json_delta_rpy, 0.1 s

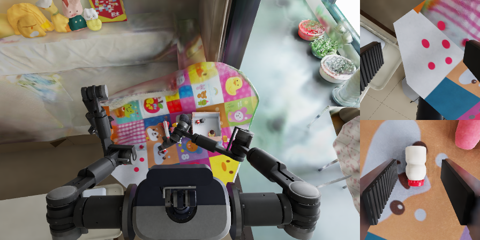R 469 116 46, 24 25 -94, 49 -87 -11, 44. L 457 430 312, -6 6 -100, 67 -73 -8, 74. Camera -98 -9 1417, 49 1 -87, -1 -100 -2

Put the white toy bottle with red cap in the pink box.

{"right": {"position": {"x": 1.2, "y": 1.7, "z": -5.8}, "grip": 0.62}}
